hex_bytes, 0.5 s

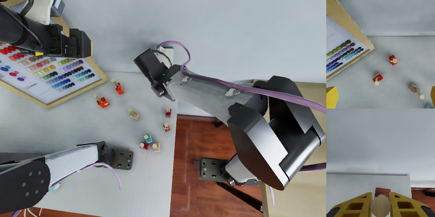R -19 517 326, 5 73 68, 100 -1 -7, 13. L -268 304 273, 4 90 44, 100 1 -9, 93. Camera 606, -5 95 31, 100 6 0

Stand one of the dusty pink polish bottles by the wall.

7868018807FE800802FFF800800800800800800000
